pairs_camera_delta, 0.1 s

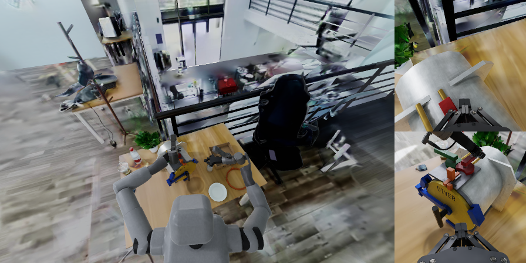R 57 216 1099, -88 14 46, 21 -74 63, 0. L -175 138 1216, -7 -13 99, 99 -9 5, 0. Camera 1292, -1 -65 -76

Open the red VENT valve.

R: position x=+0 y=+0 z=+0 | L: position x=+0 y=-9 z=-9 rotation rx=-0.2 ry=-0.3 rz=+0.0
